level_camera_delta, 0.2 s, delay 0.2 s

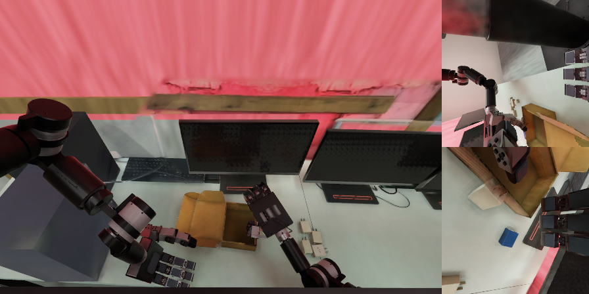R 125 803 381, 6 97 24, -20 25 -95, 56, tips -113 -61 134, -119 -124 135, -93 -142 135, -70 -162 128. L -99 727 205, 99 -1 -12, -6 84 -54, 114, tips -111 42 144, -161 175 129, -136 197 129, -109 215 122. Base. Camera 883, 0 73 69, 100 0 0

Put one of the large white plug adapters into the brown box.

R527503494499500500499i500500500m500500500r500500500 L500500500500500500500t499500500i500500500m500500500r500500500 B500500500
